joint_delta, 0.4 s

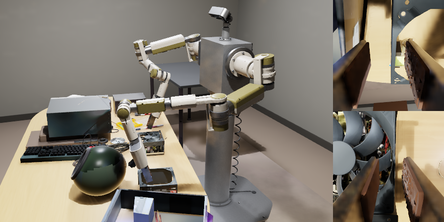R joints -15 77 -100 56 92 97, 401 -99 122, 33 -7 -94, -17 -99 1, 20. L joints 7 65 -45 -89 101 -8, 579 454 135, -30 8 -95, -22 -98 -1, 32. Camera 944 1677 888, -32 -88 -34, -94 34 0

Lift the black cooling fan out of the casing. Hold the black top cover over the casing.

R466499507464495499500 L518479457499484483499
